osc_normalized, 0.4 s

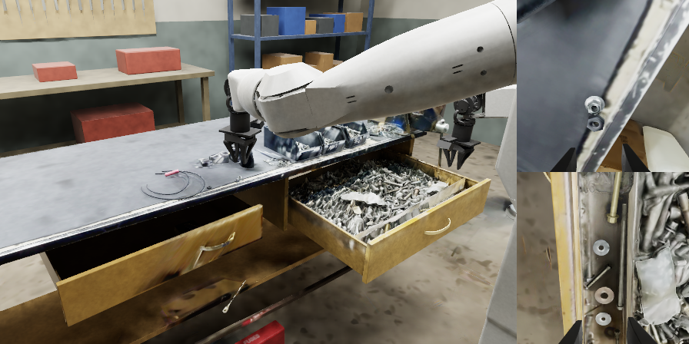R 429 -340 -13, 0 1 -100, 100 1 0, 27. L 712 334 67, 1 0 -100, -90 -43 -1, 27. Camera -175 888 479, 75 -52 -40, -57 -82 0

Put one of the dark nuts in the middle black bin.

[0.000, 0.000, 0.000, 0.000, 0.000, 0.000, 0.41, -0.019, 0.076, -0.090, 0.000, 0.021, 0.014, 0.38]
